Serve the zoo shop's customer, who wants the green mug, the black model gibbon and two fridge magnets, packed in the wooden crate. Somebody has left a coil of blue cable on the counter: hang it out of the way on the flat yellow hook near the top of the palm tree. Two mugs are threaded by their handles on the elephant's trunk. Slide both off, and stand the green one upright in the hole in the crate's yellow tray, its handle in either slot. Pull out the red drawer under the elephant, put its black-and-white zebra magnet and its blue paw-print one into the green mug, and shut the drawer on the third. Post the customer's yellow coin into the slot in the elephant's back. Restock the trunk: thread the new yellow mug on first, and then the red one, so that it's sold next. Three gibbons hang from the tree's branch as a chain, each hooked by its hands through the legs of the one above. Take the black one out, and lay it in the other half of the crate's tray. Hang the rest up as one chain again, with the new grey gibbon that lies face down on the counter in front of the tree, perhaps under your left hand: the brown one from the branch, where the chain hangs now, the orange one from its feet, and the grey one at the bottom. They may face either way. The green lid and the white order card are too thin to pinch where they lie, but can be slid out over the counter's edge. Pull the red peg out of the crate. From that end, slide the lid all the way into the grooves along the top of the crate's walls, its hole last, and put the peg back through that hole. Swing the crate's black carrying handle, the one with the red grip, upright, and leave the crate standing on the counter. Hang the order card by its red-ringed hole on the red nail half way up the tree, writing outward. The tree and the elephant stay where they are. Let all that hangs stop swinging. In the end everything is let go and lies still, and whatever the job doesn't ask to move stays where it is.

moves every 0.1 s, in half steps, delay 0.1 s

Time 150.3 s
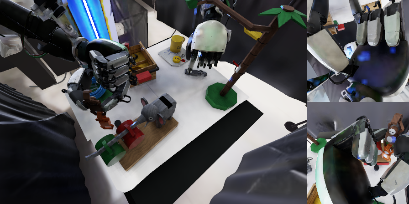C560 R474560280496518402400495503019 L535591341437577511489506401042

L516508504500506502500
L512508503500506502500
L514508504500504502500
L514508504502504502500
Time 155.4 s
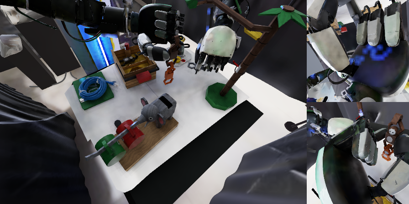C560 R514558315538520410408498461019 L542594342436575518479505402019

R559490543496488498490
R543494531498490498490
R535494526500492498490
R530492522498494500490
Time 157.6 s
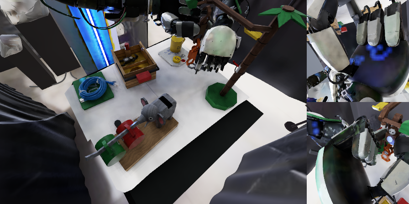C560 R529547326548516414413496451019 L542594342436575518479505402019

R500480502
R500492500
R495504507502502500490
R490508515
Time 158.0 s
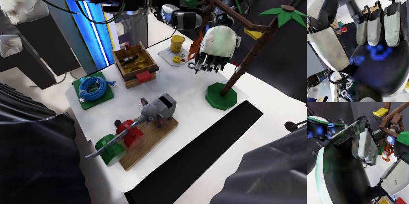C560 R529545326548516414413496451019 L542594342436575518479505402019

R492506515
R494506515
R494502515500502500490
R494500515
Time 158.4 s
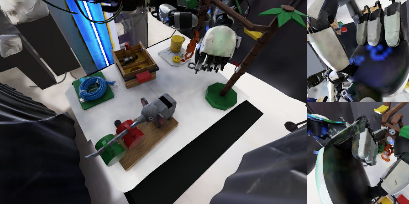C560 R527545328546515413412495453019 L542594342436575518479505402019

R497502512
R499502506
R500508502
R500514500500502500490
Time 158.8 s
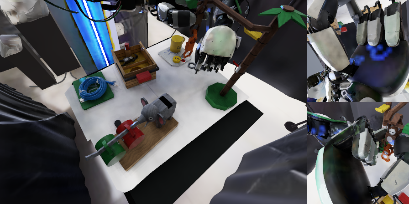C560 R527545330546516413412496453019 L542594342436575518479505402019

R500518500
R502512502
R502504500
hold
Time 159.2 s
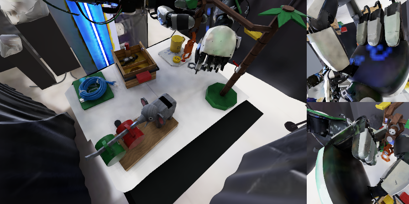C560 R527547330546516413412496453019 L542594342436575518479505402019

hold
R500502502500502500527
R500502502500502500527
R502502502502500500522
R500502500502500500514
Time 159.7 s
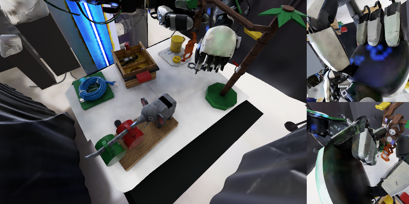C560 R527547330545516412412496454030 L542594342436575518479505402019

R500500500500500500509
R500500498500500500507
R500500500500500500506
R500500500500500500505
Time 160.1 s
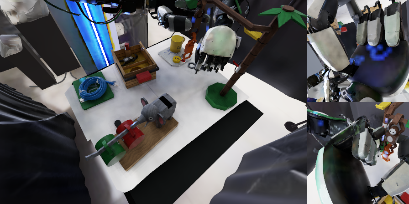C560 R527548330545516412412496454037 L542594342436575518479505402019

R500500500500500500505
R500500500500500500505
R500500500500500500505
R490510521500500500505
R479522544
R469530543510502499500
R464528532521504496500
R461516506529508491540 L497498510489506489490
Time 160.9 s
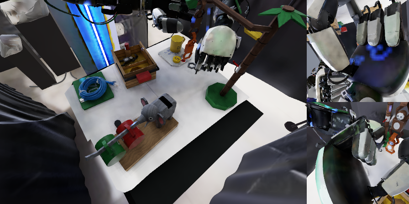C560 R523552335544520412411498455038 L542594342436575518479505402019

R459508491533512490540 L494494517480514478490
R460504483533512490540 L487492525478514479490
R461504485535512490531 L487490523476516479490
R463502486535512490522 L486490517476514479490
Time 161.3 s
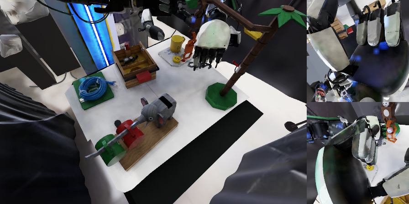C560 R516555335540539417408515463073 L542592343451586511469495405019

R465498488535512490514 L486490515476514479490
R469496488533512492509 L485492510478514479490
R471496491535512492506 L485492508478514477490
R473496491537512490505 L483492504479516475490
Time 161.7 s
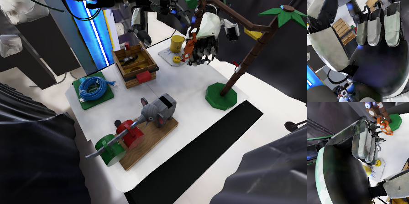C560 R509556333537559428407530477086 L540590345470595498456484412019

R473498491535512492500 L481492504479516475490
R475498489535512494500 L480494500479516475490
R477498489537512492500 L478496497478516477490
R481496488535512492500 L478496495478516477490
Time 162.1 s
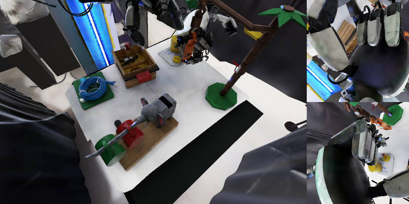C560 R505556333536575444408539494087 L538588344489598484443481420019

R481498488535512494500 L478496495479516475490
R485498490537512494500 L475496493479516475490
R487498490537510494500 L473496493479516475490
R491498489537510494500 L471496491481516474490
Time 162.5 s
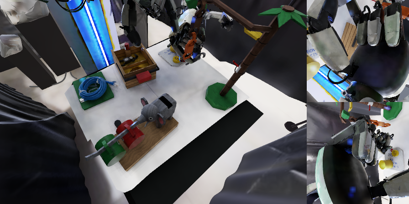C560 R503557332535585461410542509087 L536586342504595470432481429019

R492500485535512496500 L469496490481518474490
R494500485535512496500 L469494490481518474490
R497502488537512496500 L469494490481518474490
R500502486537512496500 L467494488481518472490
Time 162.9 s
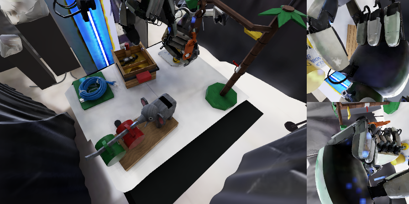C560 R501558331536592485413539529087 L531584339520586454420487441019

R502502482537514496500 L467496488481518472490
R504502482537512496500 L467494488481516472490
R508504483537512496500 L467492486481516472490
R512504483537512496500 L477496491490510485490
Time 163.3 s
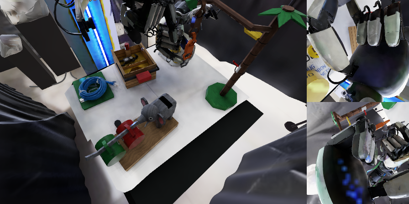C560 R502559330538592504416533543087 L527581337530574440413496451019

R514506482537512496500 L488504499498504496490
R518506482537512496500 L496504502
R518508482537514496500
R522508480537514496500
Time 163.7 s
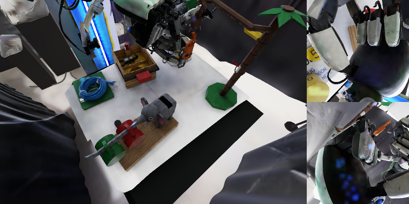C560 R505560327542587525421521557087 L524581336532571438411499454019

R526512483536512498500
R528512483536510498500
R528510485532510498500
R522508486522508499500
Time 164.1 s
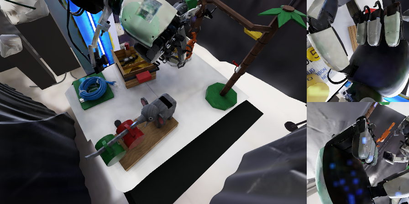C560 R509563324546578543427507568087 L524581336532571438411499454019

R517506490516506500500
R515506494514504500500
R515506494514504500500
R515508494514504500500
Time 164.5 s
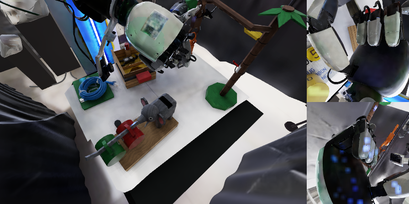C560 R512564322548572549430498571087 L524581336532571437411499454019

R513508493514504500500
R511508495512504499500
R506506497506502499500
R504504500
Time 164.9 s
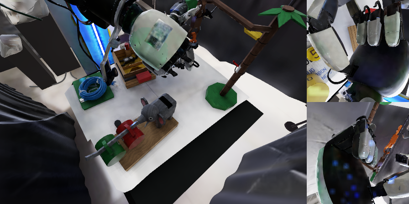C560 R514565321550567554432493573087 L524581336532571437411499454019

hold
hold
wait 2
L503502494507500507490
L505506489515500514490
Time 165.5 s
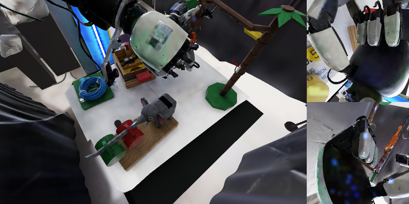C560 R515565321551567554432493573087 L524582336530574440411498454019

L508500479509502507490
L513496477
L512498479
L506502485
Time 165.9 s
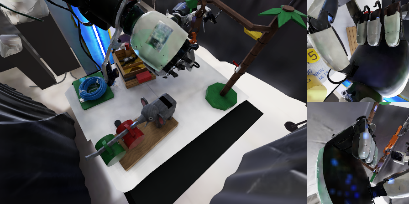C560 R515566321550567554432493573087 L525582333527577443411496454019

L501500492
hold
L500506500
L502512502
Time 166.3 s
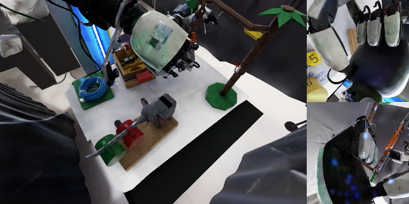C560 R515566321550567554432493573087 L525582332527577442411497454019

L500510502
L500510502
L500510500
L500508502
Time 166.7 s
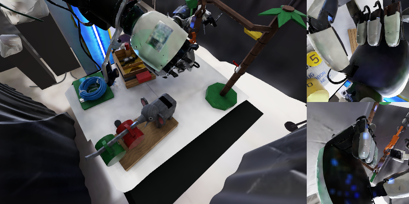C560 R515566321550567554432493573087 L525584332527577442411497454019

L500504500
hold
hold
R497490471500500504500 L500502500500500500528
R499482441499498506500 L500502500500500500528
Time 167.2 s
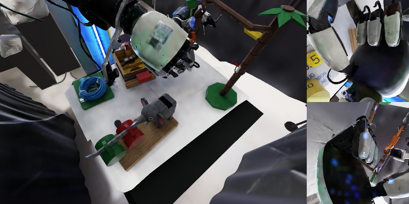C560 R514566321549568555431492572087 L525585332527577442411497454019

R502480446 L500502500500500500523
R503480442500502500500 L500500500500500500514
R499486439499498506500 L500500500500500500509
R503486458 L494478515500500500506
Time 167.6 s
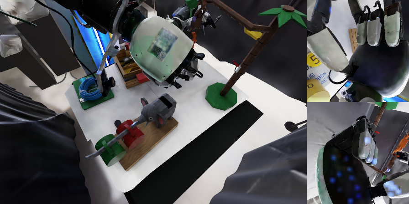C560 R514564311545571555430490570087 L525585332527577442411497455036

R506488479 L487456529500498500505
R504494498 L482456530513496506500
R504498504 L481470524529492511500
L481476512531488512496
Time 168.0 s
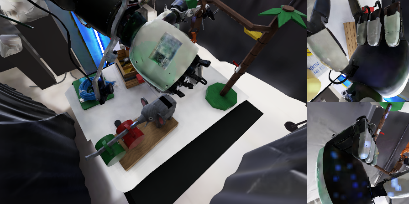C560 R514562307545570555431489571087 L523581337525582449412497452038

L475476505529486511500
L462478502528486515500
L452476498526486517500
L440476493522484517500
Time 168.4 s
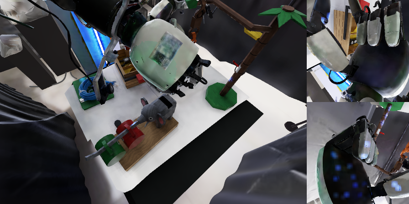C560 R514562307545570555430489571087 L516578338517594472418498443038

L431476490520484516500
L449484492513492512500
L443484491509494511500
L434488492515488514500
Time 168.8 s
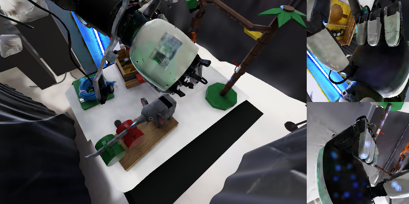C560 R514562307545570555430489571087 L506574337508599486424497435038

L439488491513488514500
L427488486509492513500
L423496487512488516500
L423498489512486516500
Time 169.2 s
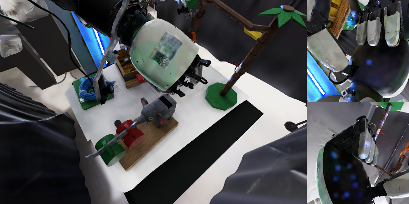C560 R514562307545570555430489571087 L495573336499600496432497427038

L417502488510486517500
L421504483504486515500
L430504482503490510500
L427514486505488513500
